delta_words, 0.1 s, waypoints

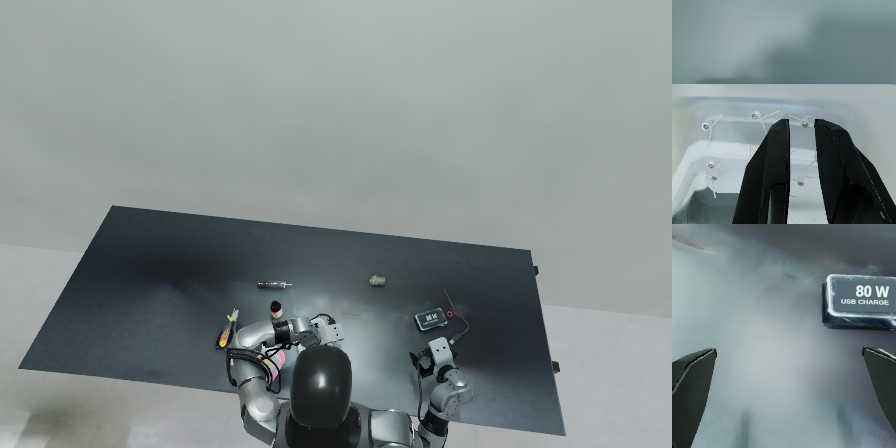R 288 1109 318, -28 62 74, 94 2 34, 82. L -18 1200 350, 23 97 8, 30 0 -95, 14. Camera 1217, 2 82 57, 100 -2 0

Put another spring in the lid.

R right 0 tipaway 0 L left 1 down 3 near 3 tipaway 0 close 12
